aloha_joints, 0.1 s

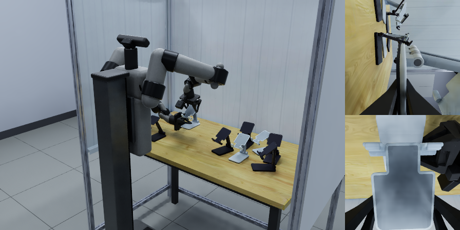R joints -65 43 -72 -115 -48 -20 -67, 421 -22 184, 33 3 -94, 0 100 3, 64. L joints -38 30 -65 -62 103 42 -56, 420 -9 90, 9 -100 1, -1 1 100, 8. Camera -1053 -1133 821, 71 61 -34, 65 -76 0
[-0.665, 0.531, -1.126, -1.089, 1.791, 0.738, -0.969, 0.09, -1.136, 0.758, -1.255, -2.004, -0.843, -0.350, -1.177, 0.71]

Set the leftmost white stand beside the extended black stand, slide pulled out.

[-0.665, 0.530, -1.125, -1.086, 1.794, 0.739, -0.968, 0.00, -1.149, 0.771, -1.244, -2.012, -0.796, -0.369, -1.186, 0.58]
